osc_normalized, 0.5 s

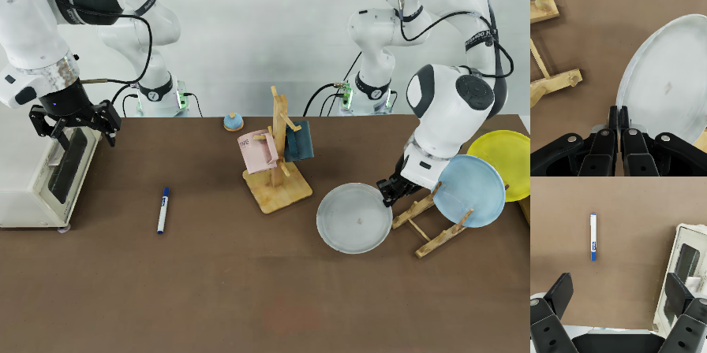R 558 -374 315, 3 1 -100, 7 -100 -1, 88. L 596 281 140, 1 -15 -99, 25 -96 14, 5. Camera 1066 -35 892, -59 2 -81, 3 100 1

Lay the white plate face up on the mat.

[0.000, 0.000, 0.000, 0.000, 0.000, 0.000, -1.00, -0.034, -0.208, -0.254, -0.265, -0.100, -0.053, 1.00]
